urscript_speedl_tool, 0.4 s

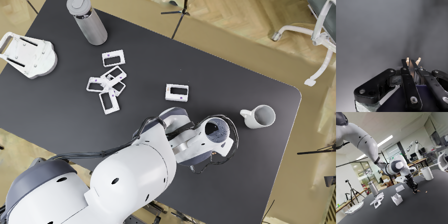R 135 947 73, 0 100 0, -23 0 97, 12. Camera 964, 0 98 20, 100 0 0

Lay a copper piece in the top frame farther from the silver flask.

speedl(in_tool([-0.001, 0.000, -0.001, 0.00, 0.00, 0.00]), a=5)
rq_move(218)
